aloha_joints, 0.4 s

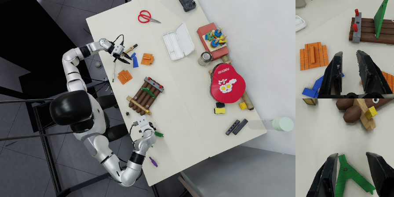R joints -58 -81 56 -27 30 33 56, 242 -134 86, 4 42 -91, 99 8 8, 39. L joints 5 76 3 8 -57 0 -57, 287 253 122, 60 -70 -38, -76 -65 -1, 20. Camera 240 -160 1040, 7 17 -98, 93 -37 0
[0.090, 1.329, 0.061, 0.145, -0.990, -0.002, -0.991, 0.25, -1.012, -1.406, 0.983, -0.476, 0.520, 0.568, 0.969, 0.47]

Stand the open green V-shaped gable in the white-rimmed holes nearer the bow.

[0.091, 1.329, 0.061, 0.146, -0.990, -0.003, -0.991, 0.26, -1.045, -1.381, 1.073, -0.367, 0.327, 0.394, 1.126, 0.49]
